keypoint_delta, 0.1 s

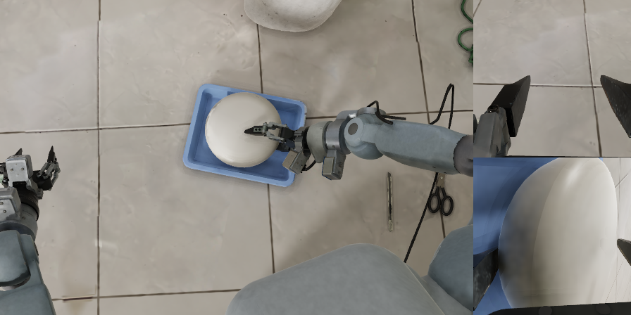R 50 1398 396, -78 61 16, -59 -79 13, 101. L -420 1225 322, -9 58 81, 100 2 9, 64. Camera 1453, 0 97 24, 100 0 0

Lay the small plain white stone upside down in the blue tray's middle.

R506502499498497501503505500 L500500500496500500505500501
